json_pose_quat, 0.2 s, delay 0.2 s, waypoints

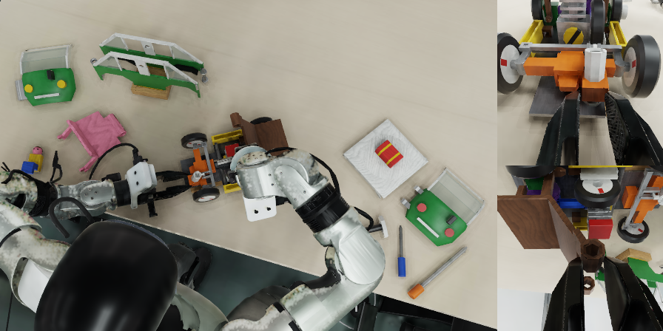R 302 -25 141, 40 28 -87, -57 82 1, 16. L 243 79 31, 58 -77 -25, -80 -60 0, 19. Camera 55 -128 928, 28 11 -95, 36 -93 0
{"right": {"position": [0.302, -0.025, 0.141], "rotation": [0.239, -0.291, 0.923, 0.078], "gripper": 0.016}, "left": {"position": [0.243, 0.079, 0.031], "rotation": [0.275, 0.709, -0.353, 0.546], "gripper": 0.019}}

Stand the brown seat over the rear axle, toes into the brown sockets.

{"right": {"position": [0.302, -0.025, 0.133], "rotation": [0.239, -0.292, 0.923, 0.077], "gripper": 0.000}, "left": {"position": [0.244, 0.079, 0.031], "rotation": [0.273, 0.710, -0.353, 0.545], "gripper": 0.000}}
